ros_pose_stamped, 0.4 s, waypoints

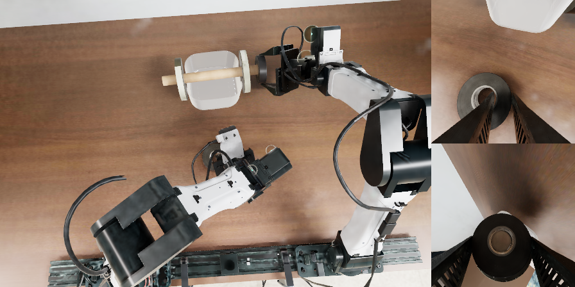R 499 -124 82, 45 66 -60, -77 -4 -63, 76. L 282 -3 30, 64 21 -74, 30 -96 -1, 24. Camera 60 30 791, 31 -1 -95, -7 -100 -1
right_pose: {position: {x: 0.4986, y: -0.1244, z: 0.0823}, orientation: {x: -0.721, y: 0.529, z: 0.013, w: 0.448}}
right_gripper: {position: 0.0763}
left_pose: {position: {x: 0.2819, y: -0.0032, z: 0.0299}, orientation: {x: -0.924, y: -0.138, z: -0.353, w: 0.059}}
left_gripper: {position: 0.0243}

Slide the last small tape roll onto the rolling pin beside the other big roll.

right_pose: {position: {x: 0.4988, y: -0.1217, z: 0.0845}, orientation: {x: -0.723, y: 0.525, z: 0.010, w: 0.448}}
right_gripper: {position: 0.0354}
left_pose: {position: {x: 0.2771, y: -0.0040, z: 0.0251}, orientation: {x: -0.931, y: -0.136, z: -0.335, w: 0.056}}
left_gripper: {position: 0.0389}
